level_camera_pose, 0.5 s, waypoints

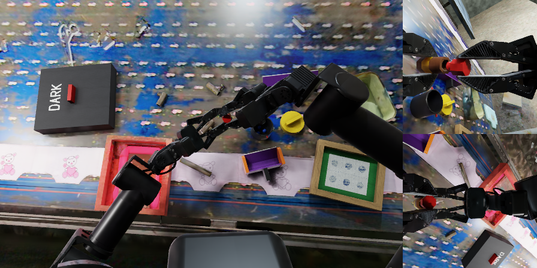R 10 792 284, -60 80 0, -51 -38 78, 24. L 5 861 318, 78 18 60, 50 39 -77, 28. Camera 1015, -8 95 29, 100 8 0
R503698321440580500449462578024 L501715330578518560550539423028

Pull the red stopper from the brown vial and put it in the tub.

R504689318441580502449460577000 L505717331583523552536550421000
